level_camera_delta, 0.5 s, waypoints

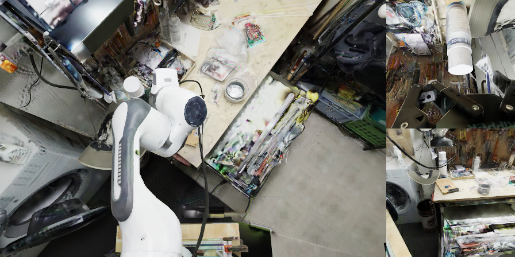R -180 719 301, -54 71 44, -64 -1 -77, 88. Camera 1013, 0 97 23, 100 0 0

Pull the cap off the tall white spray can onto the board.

R499501507501500501499
